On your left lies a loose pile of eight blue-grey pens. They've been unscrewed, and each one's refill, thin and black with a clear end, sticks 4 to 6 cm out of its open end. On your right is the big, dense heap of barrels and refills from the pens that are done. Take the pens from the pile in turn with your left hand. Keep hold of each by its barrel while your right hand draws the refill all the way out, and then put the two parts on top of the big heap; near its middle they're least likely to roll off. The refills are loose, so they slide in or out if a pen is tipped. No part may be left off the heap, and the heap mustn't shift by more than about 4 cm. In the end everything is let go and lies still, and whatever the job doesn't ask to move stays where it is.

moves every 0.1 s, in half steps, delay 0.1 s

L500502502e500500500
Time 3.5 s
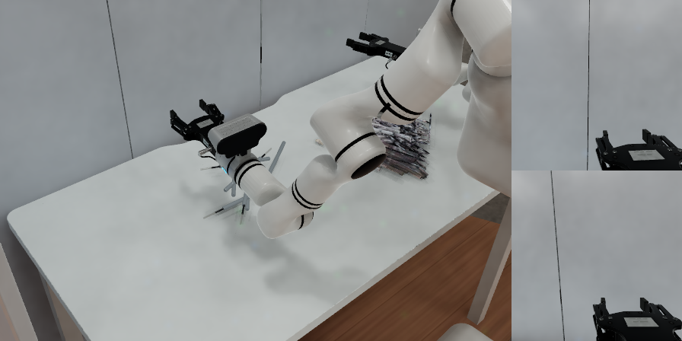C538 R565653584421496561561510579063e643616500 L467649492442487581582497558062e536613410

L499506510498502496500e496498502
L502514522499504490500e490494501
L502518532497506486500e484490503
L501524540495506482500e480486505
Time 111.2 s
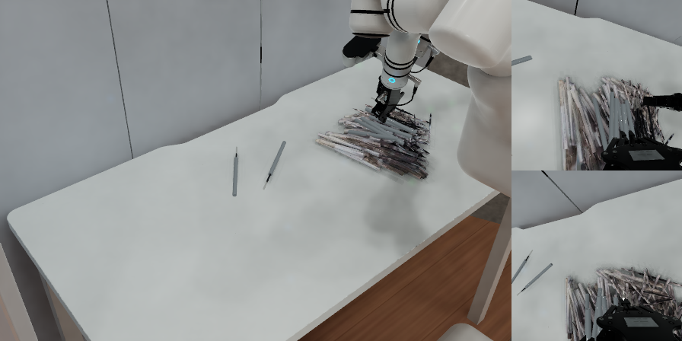C538 R579681548457590490571540558003e654588527 L577678528505592540570468564008e548581453

R516512497 L507504511
R512508499502498498498 L507506509500498500493
R512512501502498496498 L507508509
R508514499 L508512507500498500493
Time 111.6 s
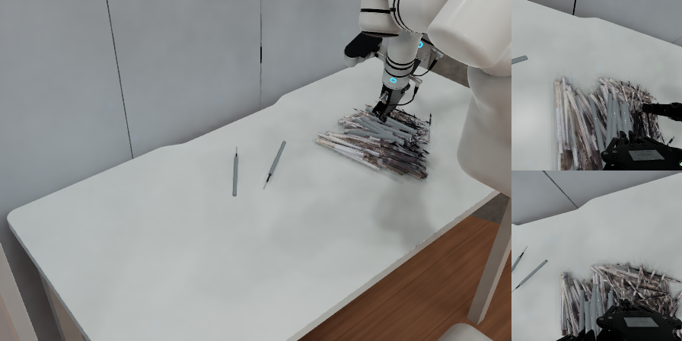C538 R582683548460591490572538559003e655588526 L578680530504592540569469565008e551582454

R502510498500498498498 L506510504
R500506498 L504504502
R500502500 Le508492505
Le506492504
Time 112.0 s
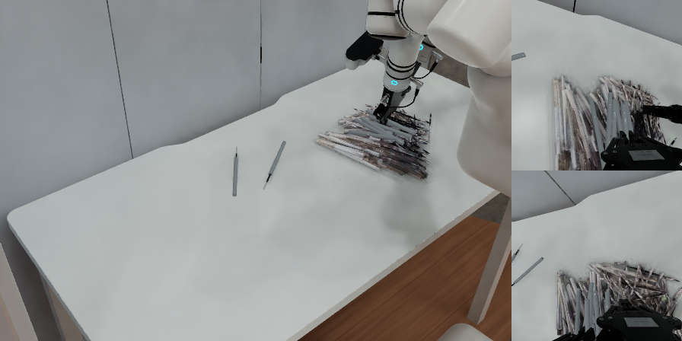C538 R582685548461591490571537560003e654589526 L579682530504592539569469565008e554582454

L500494506
L498496506
hold
hold
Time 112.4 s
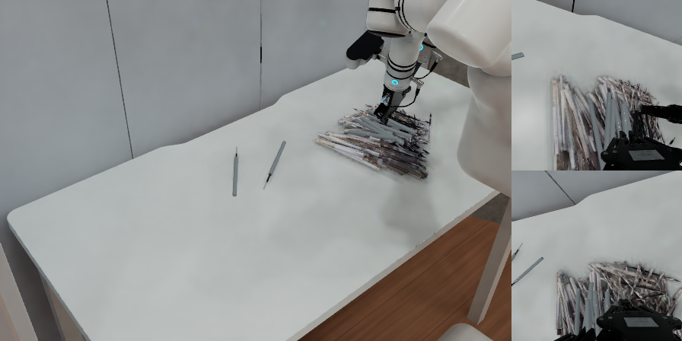C538 R582685548461591490571537559003e654589526 L579681531504592540569468565008e554582455

hold
hold
hold
R500500500500500500514 L500500500500500500514
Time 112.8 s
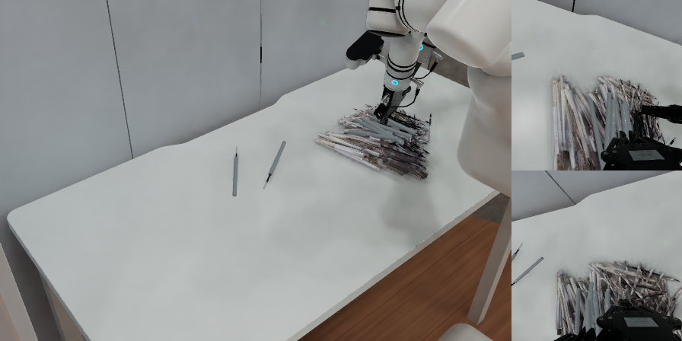C538 R582685548461591490571537559003e654589526 L579681531504592540569468565008e554581455

R500500500500500500508 L500500500500500500507
R506486498498500502505 L492494495
R512474497498500504500 L484486493
R521466493498502506516 L465484485498502504504
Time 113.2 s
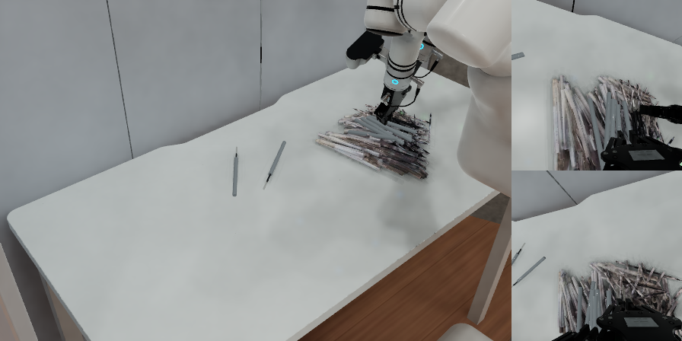C538 R582682547459591489570539559010e657588527 L578680530505592540569468565015e551580454

R527464488495502508516 L451484478498506506505
R527466482495502508511 L440486474500510506500
R530470480495502508500 L432490471500512506500
R528472474495500508500 L428494469499512508500
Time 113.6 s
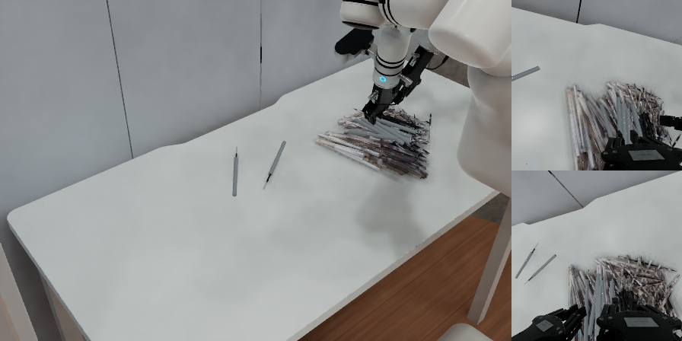C538 R586675543454588486568545557026e667585526 L568677525504592539575472559019e541577452

R528474472497502508500 L430494469499512508500e444482474
R524478472495502508500 L430496469500512506500
R524482474495502508500 L430498469500512506500
R520488479496502506500 L430502465498512506500
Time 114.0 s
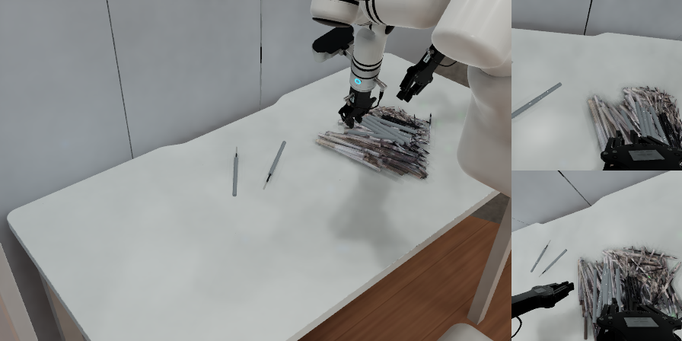C538 R590670537449584484566551555026e676584524 L555676518503592538583476551019e530574446

R513492483 L434502465498512506500
R506496494 L432502467500510506500
L434504465499510508500
L434506465499512508500
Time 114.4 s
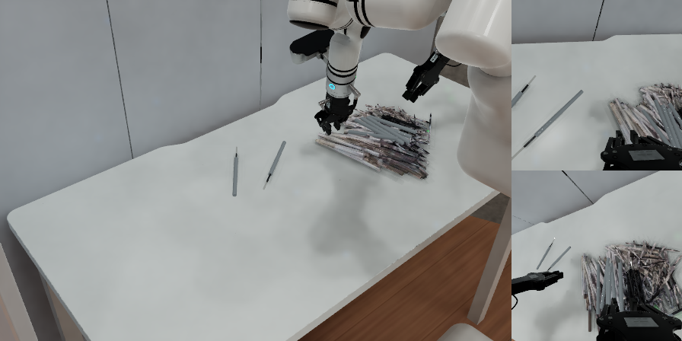C538 R592669535448583483565553554026e679583523 L542676512502593537588481543019e521573439

L434506465500514506500e465510455
L432506465498510506500e467512454
L433510461496510506500
L436510463498512506500
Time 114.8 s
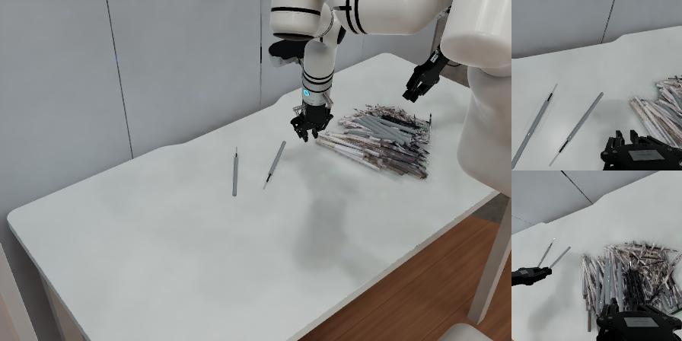C538 R592669535448583483566552554026e679583523 L529678505501593536594487532019e515573431

L434508465500510506500
L434510465500510506500
L434510465500510506500
L436512465500510506500
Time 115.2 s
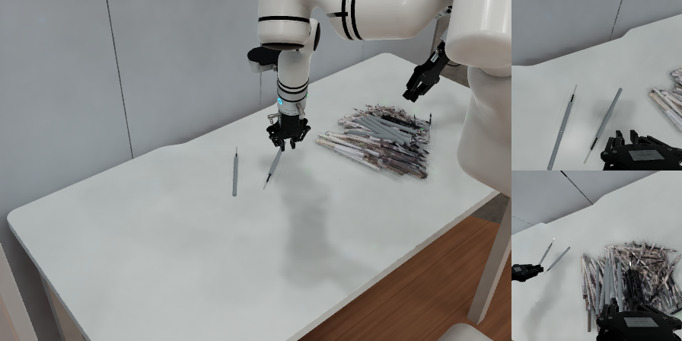C538 R592669535448583483566552554026e679583523 L516679499500593535597492523019e511574425

L436514465498510506500
L436516465498510506500
L440518466498510506500
L464512477
